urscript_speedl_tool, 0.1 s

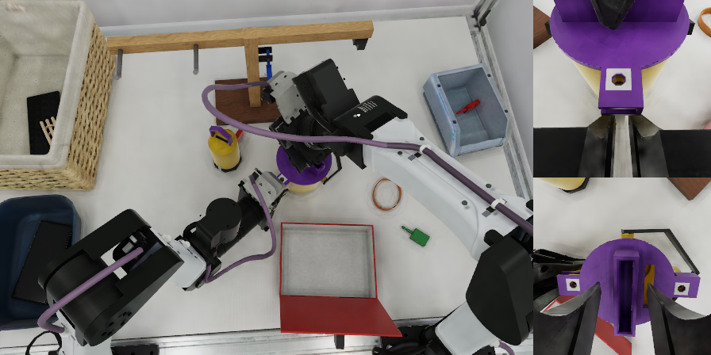R 62 689 295, -36 87 35, 70 0 71, 43. L 21 772 245, 69 22 68, 70 -1 -71, 8. Camera 811, -1 94 33, 100 1 0

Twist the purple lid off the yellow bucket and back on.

speedl(in_tool([0.000, 0.000, 0.000, 0.00, 0.00, 0.00]), a=5) # right
rq_move(116) # right
speedl(in_tool([0.000, 0.000, 0.000, 0.00, 0.00, 0.00]), a=5) # left
rq_move(255) # left
